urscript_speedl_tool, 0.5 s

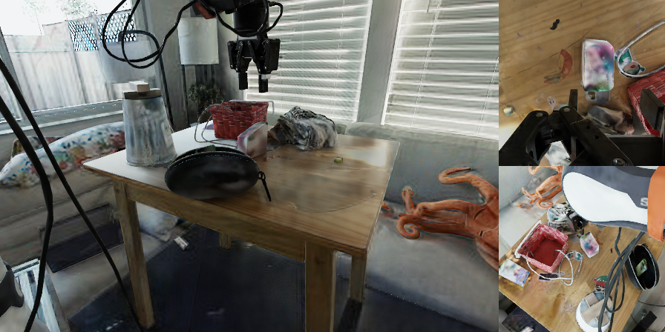R 7 77 639, 1 100 1, -63 0 77, 64. Camera 231, -1 38 92, 100 2 0

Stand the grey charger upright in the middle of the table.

speedl(in_tool([0.000, 0.000, 0.001, 0.00, 0.00, 0.00]), a=5)
rq_move(70)
